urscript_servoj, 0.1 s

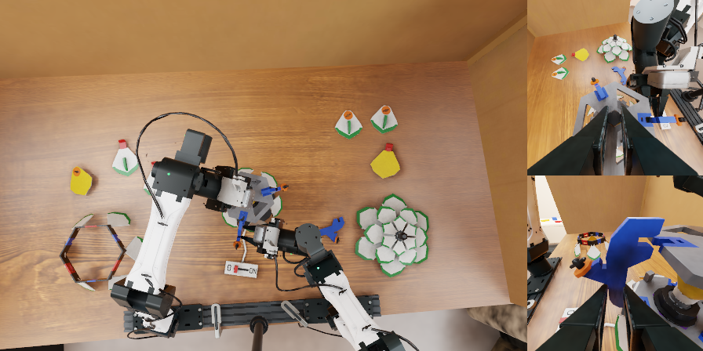R joints 26 77 25 31 -49 -15, 243 10 167, 23 95 -23, 97 -24 1, 19. L joints -20 117 118 -89 52 87, 329 -3 252, -22 -75 -63, -96 28 0, 16. Camera 271 -28 1115, 12 -2 -99, -4 -100 1
servoj([0.4588, 1.3510, 0.4438, 0.5361, -0.8523, -0.2705]) # right
rq_move(204) # right
servoj([-0.3458, 2.0383, 2.0586, -1.5454, 0.9037, 1.5116]) # left
rq_move(213) # left

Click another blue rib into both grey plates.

servoj([0.4434, 1.3861, 0.4533, 0.5400, -0.8766, -0.2951]) # right
rq_move(255) # right
rq_move(219) # left
